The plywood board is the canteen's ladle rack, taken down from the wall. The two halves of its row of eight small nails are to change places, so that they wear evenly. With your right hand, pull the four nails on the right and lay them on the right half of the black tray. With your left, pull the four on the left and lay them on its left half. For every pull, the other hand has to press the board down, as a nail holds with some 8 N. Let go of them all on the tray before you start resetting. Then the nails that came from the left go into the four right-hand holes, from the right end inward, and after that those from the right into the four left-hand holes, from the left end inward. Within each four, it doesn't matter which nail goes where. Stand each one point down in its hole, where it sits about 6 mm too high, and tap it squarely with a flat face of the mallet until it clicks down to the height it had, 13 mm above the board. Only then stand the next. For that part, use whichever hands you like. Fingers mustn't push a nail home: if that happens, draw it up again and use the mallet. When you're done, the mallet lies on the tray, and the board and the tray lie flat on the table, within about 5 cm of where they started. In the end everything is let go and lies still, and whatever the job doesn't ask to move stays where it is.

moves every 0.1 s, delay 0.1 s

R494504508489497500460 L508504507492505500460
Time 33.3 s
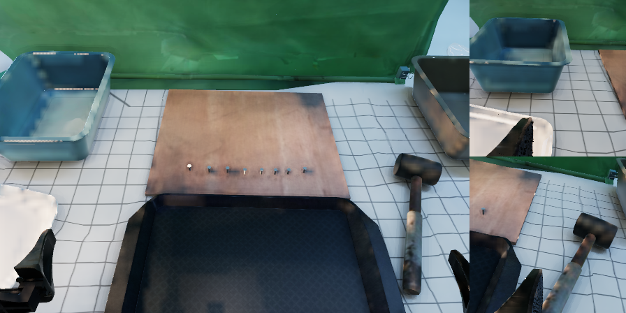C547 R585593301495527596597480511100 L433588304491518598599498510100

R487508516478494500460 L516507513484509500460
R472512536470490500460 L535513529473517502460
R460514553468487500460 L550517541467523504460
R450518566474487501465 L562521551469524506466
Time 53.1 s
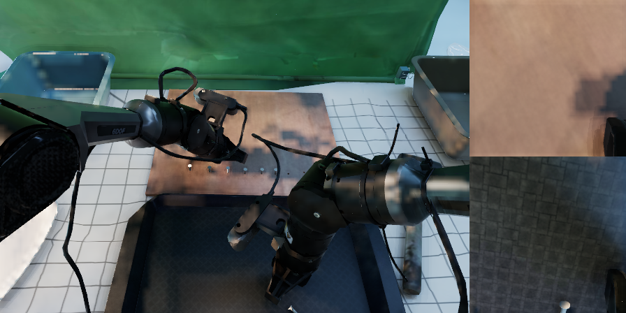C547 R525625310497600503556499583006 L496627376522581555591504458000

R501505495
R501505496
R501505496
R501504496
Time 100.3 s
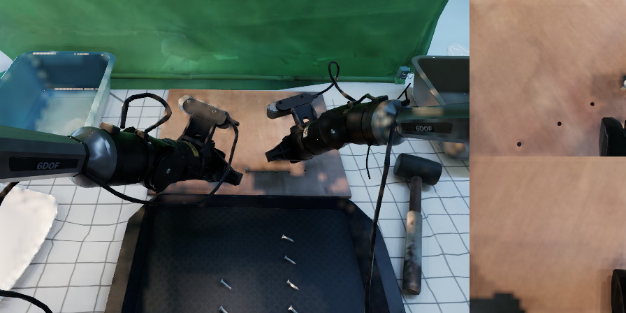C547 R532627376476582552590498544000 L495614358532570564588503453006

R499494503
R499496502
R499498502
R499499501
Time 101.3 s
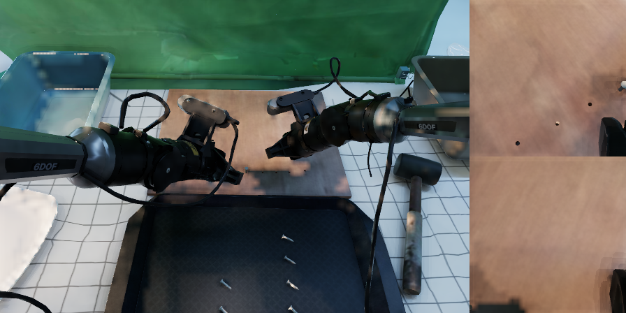C547 R532625377475581554590498544000 L495613358532570564589501454006

R523503498500505499500 L499509462466470485500
R523504497499504499500 L499511453460460485500
R519504497499504500500 L499509451458456487500
R511504498 L499508450459451492500
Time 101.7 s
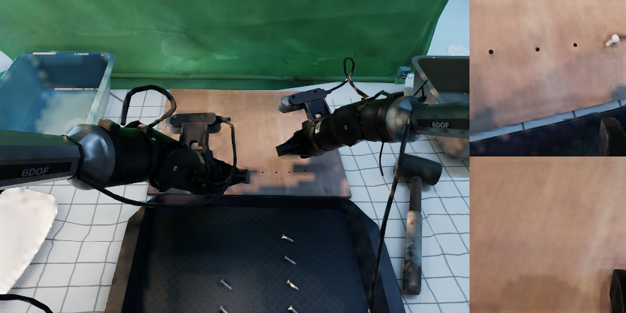C547 R538625377478581555592498540000 L496616345526585547597476491006

R505503498 L497508450460450497500
R501503497 L497509449463448503500
R501503497 L496511449465447508500
R501503497 L496520456472455511500
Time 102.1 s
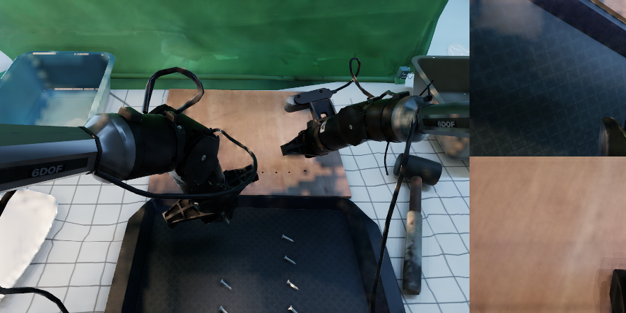C547 R539625377479581555592498539000 L496617329512597519583479552006

R501504497 L495526464478464513500
R501503497 L495530478486478510500
R500502498 L495531489492488507500
L496524495496495504500
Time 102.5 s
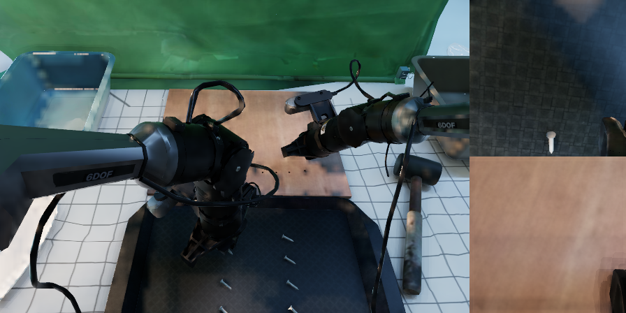C547 R540625376479581555592498539000 L497624319500600501559499580006

L496518497497498503500
L497512498498498502500
L497509498
L496508498498499502500
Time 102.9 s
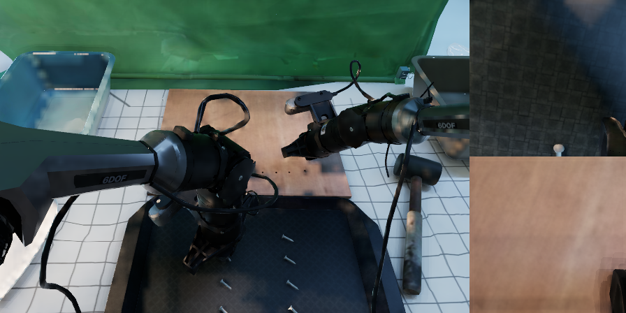C547 R540626376479581555592498539000 L496627318499600499558502581006

L496507497498499502500
L496507497498499502500
L497506498
L498504499
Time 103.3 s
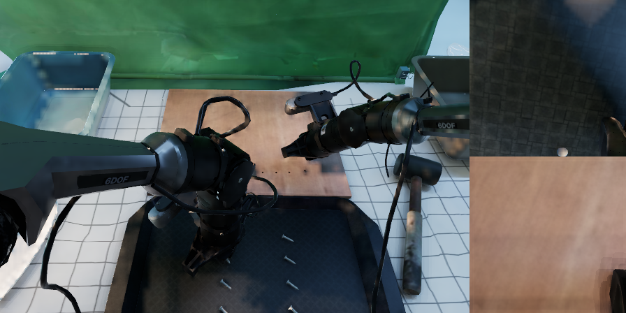C547 R540626376479581555592498539000 L496629318498600498558503582006

L499502500
L499502500
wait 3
L499501500500500501514
L499501500500500501513
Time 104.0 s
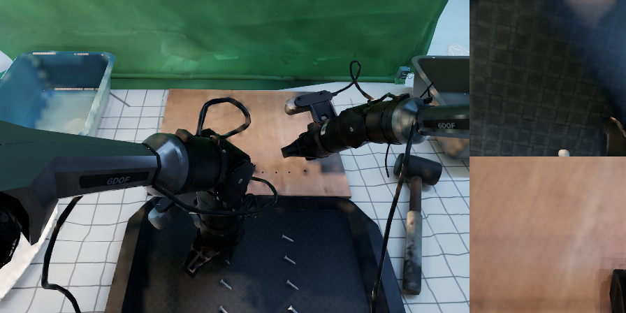C547 R540626376479581555592498539000 L496629318497600497557504582009

L500499500500500500507
L501497501
L501496501
L501497501
L501491501
L501486501
L502477507504506497500
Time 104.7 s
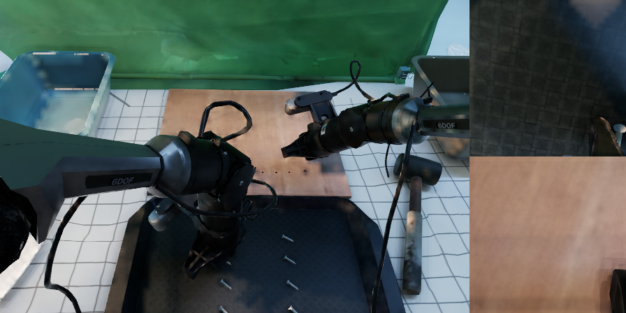C547 R540626376479581555592498539000 L495630318497600497557505582018

L502471512506512495500
L504473525514526492500
L505478535520537490500
L507484545528546492500
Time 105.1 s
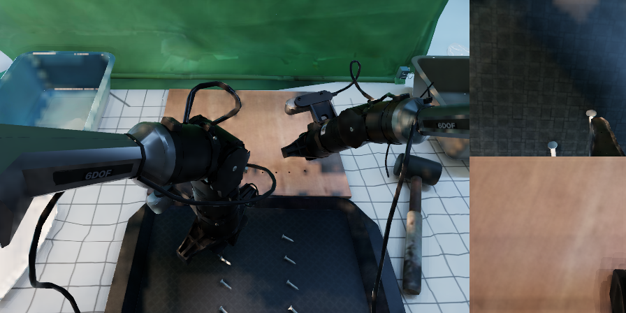C547 R540626376479581555592498539000 L496623322503600505569495572018

L509488549533550494500
L509489551536551499500
L509488551539551503500
L509487552541549508500
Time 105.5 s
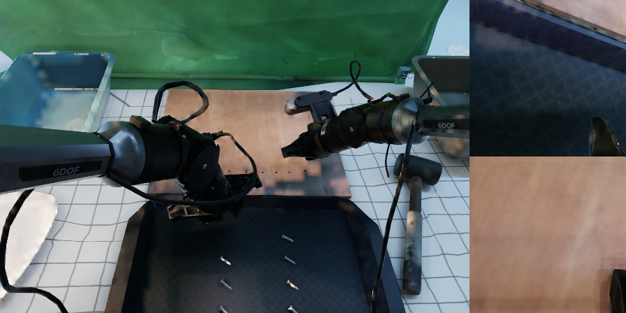C547 R540626376479581555592498539000 L498621337519593531594474522018

L509487552543547511500
L510493548539540513500
L511499544536534515500
L514508535524521510500
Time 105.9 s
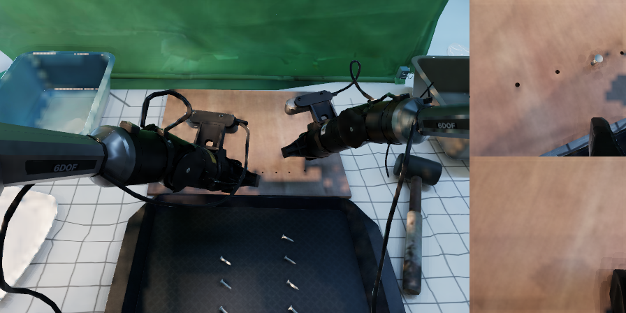C547 R540626376479581555592498539000 L500617352530579553594486468018

L516514529515513506500
L517515524508506502500
L516513521505503500500
L513510517504501499500
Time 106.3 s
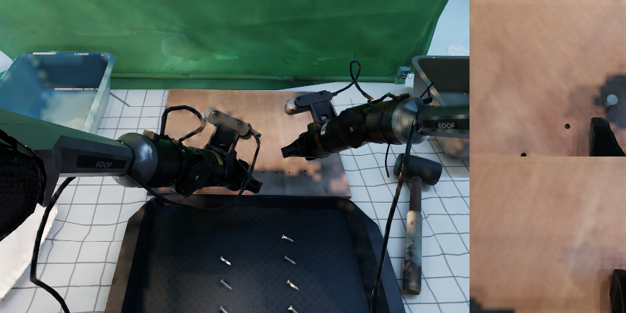C547 R540626376479581555592498539000 L505624361534571561586502449018

L512506513503501499500
L510502510
L508500508
L507498505
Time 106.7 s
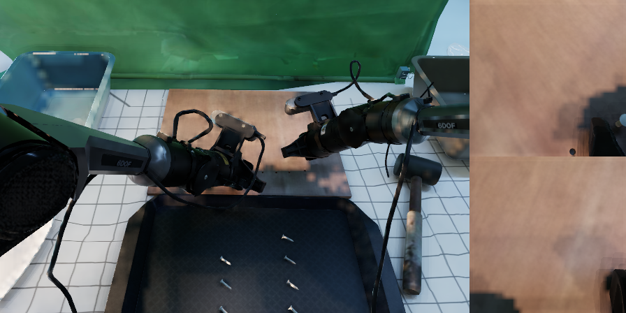C547 R540626376479581555592498539000 L507627364534571562586503449018

L506497504
L506496504
L506496504
L505496503
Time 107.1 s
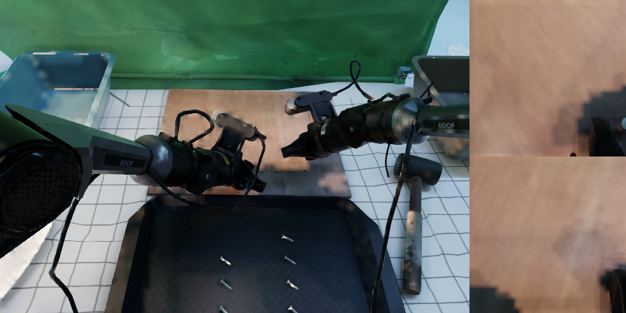C547 R540626376479581555592498539000 L507628365534571562586503449018

L505496503
L504496502
L503497502
L502499501
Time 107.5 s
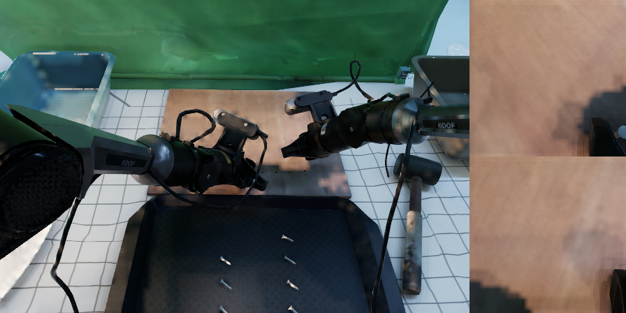C547 R540626376479581555592498539000 L508627366535570562586503448018

hold
hold
hold
hold
R500503501500500500490 L500500500500500500482
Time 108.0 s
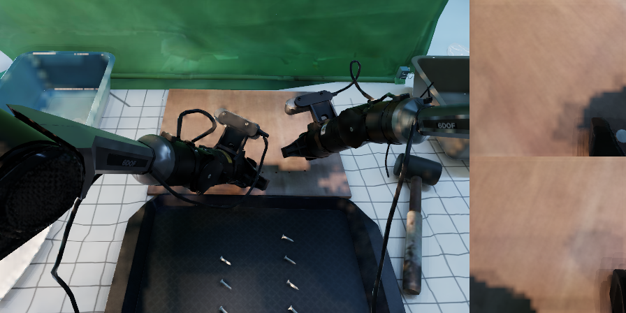C547 R540626376479581555592498539000 L508627366535569563586503448018

R500507501 L500500500500500500482
R502516498 L500500500500500500494
R503525494 L499500500500500500495
R504529491 L501497501500500500495
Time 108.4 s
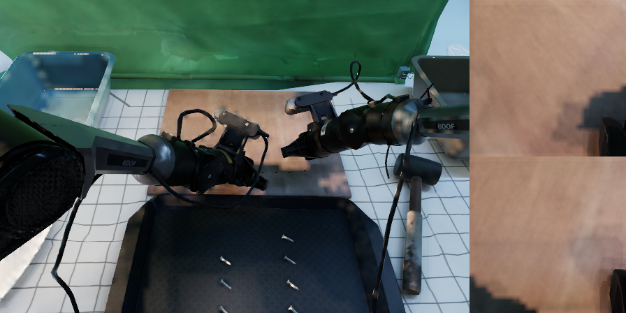C547 R540626376478580556592498539000 L509627366536569563585503448006

R504527491 L502494503
R504524491497499498500 L504485507
R504524491496499497500 L507477511
R504524490494499497500 L508468512
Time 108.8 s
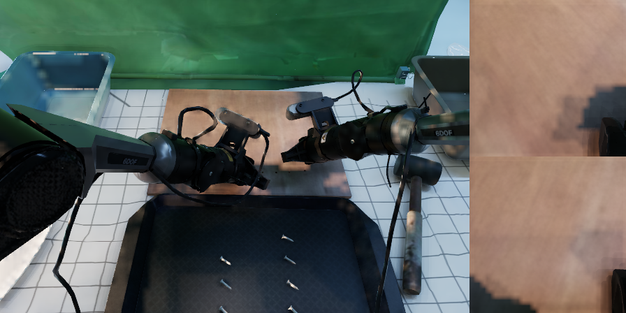C547 R540628376477577560592498538000 L509627366535571562585503448006

R504524490494500497500 L509458513503499498495
R504523490494500497500 L508455512505499496495
R505524489494500497500 L507453512506500495495
R505524489493500497500 L503454504508500495495
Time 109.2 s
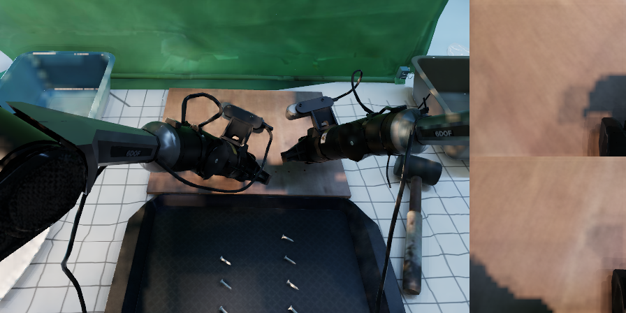C547 R539628377477576560592498539000 L509626366531576557586503448006

R505523489493500497500 L499455496508500495495
R504515492493500497500 L491457485508499494495
R503505496493500497500 L484470475506500496495
R501495499494500497500 L481492473
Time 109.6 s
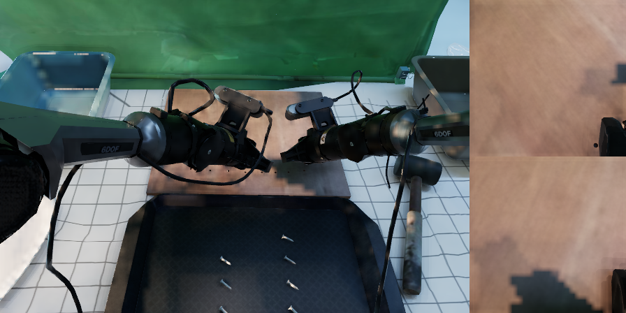C547 R539628377477577560592498539000 L508615365535570562586502449006

R501487501495500498500 L484499477
R501488501497500499500 L491497487
R500490501 L495494494
R500490503 L498494498
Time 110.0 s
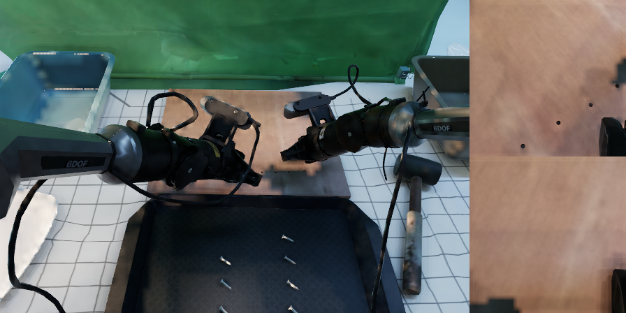C547 R540628376479581555592497539000 L504615358535570562586502449006

R500489503 L498495498
R500490503 L498496498
R500490503 L498496499
R500490504 L499497499
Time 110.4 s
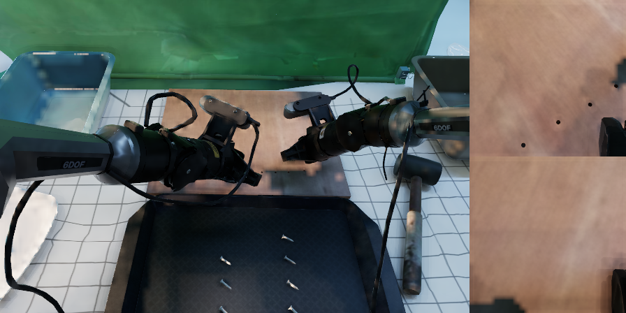C547 R540628376479582554592497539000 L503614358535570562586502449006

R500491504 L499498499
R499491505
R499492505
R499494504
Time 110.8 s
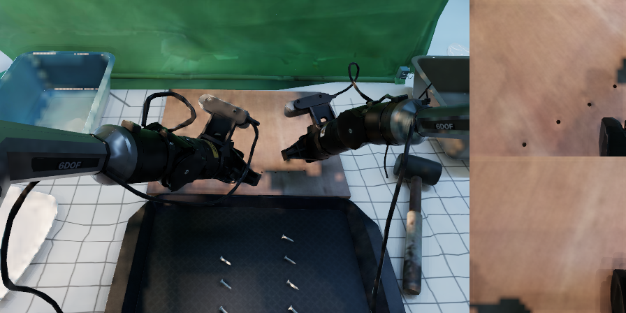C547 R540626376479582554592498539000 L503613358535570563586502449006

R500497503
R500499502
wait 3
L499501496495495498509
L498503492490490496500
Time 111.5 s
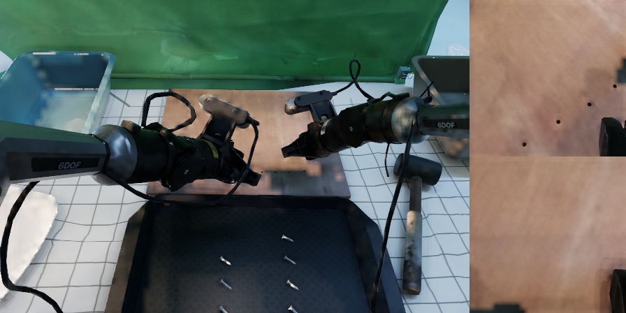C547 R540625376479581555592498539000 L503613357535570563586502449006

L495506482478478492500
L494508473469468489500
L492508467463458488500
L491508464461453488500
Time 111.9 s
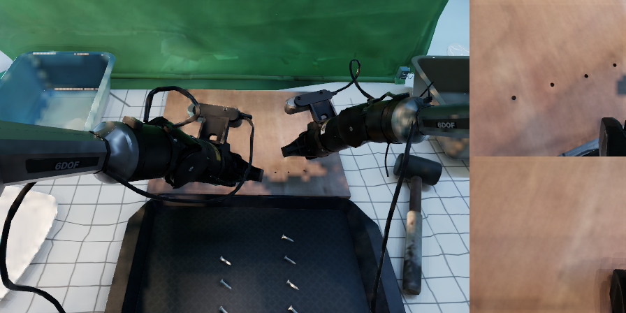C547 R540625377479581555592498539000 L501615352528580553595485473006

L491509461461448491500
L491509460461446494500
L491509459463444499500
L491512458463443503500
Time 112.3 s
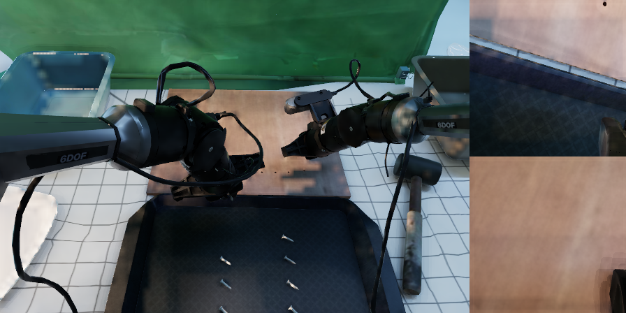C547 R540625377479581555592497539000 L498616342515593534592475529006

L492521462469451506500
L493527467474459508500
L496532477483474506500
L498533485489486504500
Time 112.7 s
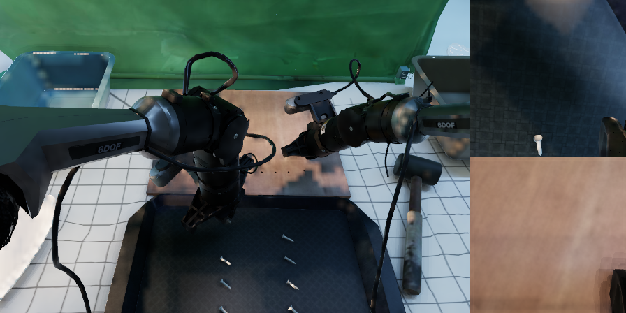C547 R540625377479581555592497539000 L496621331500600505557495582006

L499526490493495503500
L499520492495498502500
L500513494496499501500
L501509494497499501500
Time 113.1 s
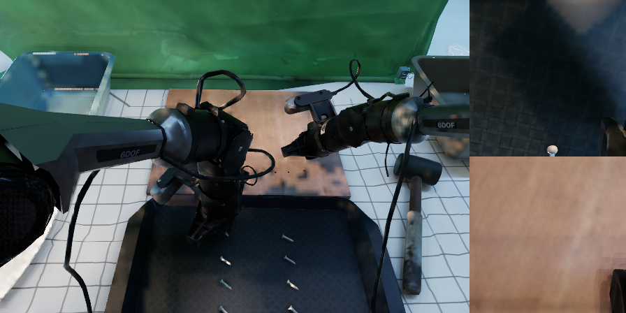C547 R540625377479581555592497539000 L495627329498600500551501586006

L500507494497500501500
L500507494497500501500
L500507494497500501500
L500507494497500501500
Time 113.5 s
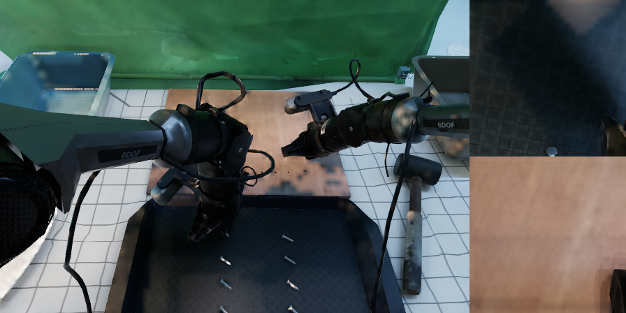C547 R540625377479581555592497539000 L495628329498600500551501586006

L500506495497500501500
L500504496
L500502498
L500502499
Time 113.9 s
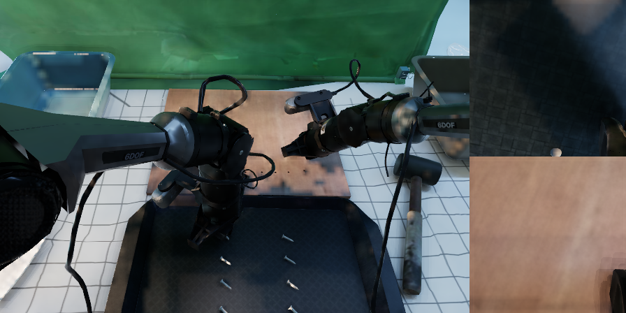C547 R540625377479581555592497539000 L496629328498600498550503586006

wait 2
L500501499500500500514
L500501499500500500513
L500500500500500500507
L500498501
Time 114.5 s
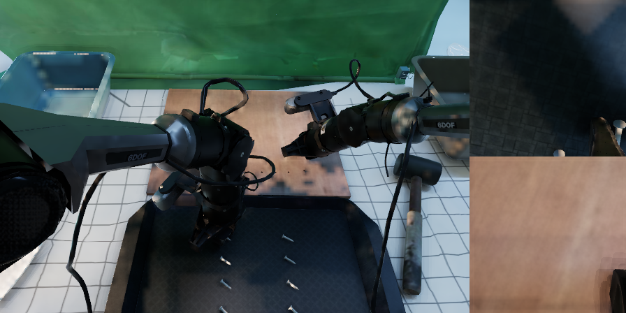C547 R540625377479581555592497539000 L496630328497600497550504586018

L500498501
L500498501
R501495499 L500493501
R501491498499501500500 L500488501
R512485490494506498538 L500481493498502498500
R523480482490510496538 L500473486496504496500
R543482468484520490527 L501475465491510490500
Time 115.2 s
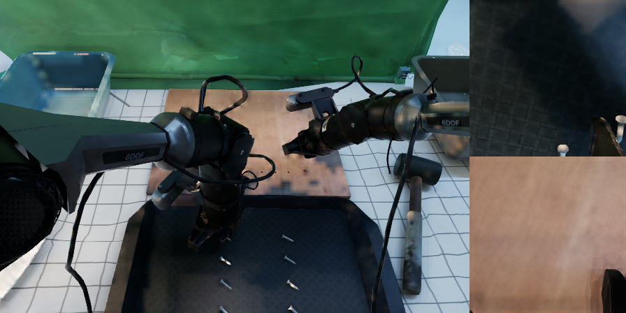C547 R541623375481582554593498536021 L496628327498600496551505586019

R558487457481528485507 L500482447486514486500
R570492449482536477500 L499491433484516482500
R575494445484540471500 L500496430484516480500
R574495445489539465500 L502496446489512483500
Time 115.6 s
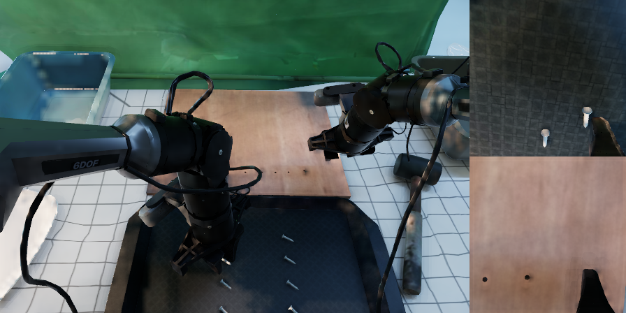C547 R558617364510591540599486508037 L495623309511597480564509576019

R569494446493537461500 L503496464494508486500
R554493457497528466500 L503496485499504492500
R541495467499520471500 L503496495501502495500
R525498479499511482500 L502496502502500497500
